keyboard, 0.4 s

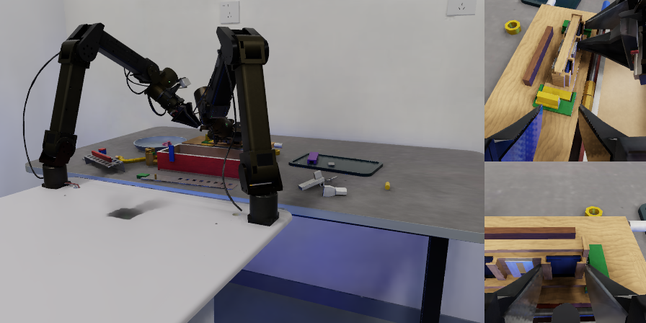R -26 283 1353, 39 49 78, 90 -1 -44, 38. L -156 248 1416, 75 64 -13, -16 -1 -99, 32. Camera 371, 0 26 97, 100 1 0

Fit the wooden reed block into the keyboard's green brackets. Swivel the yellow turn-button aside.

R> a1 r1 w2 z15
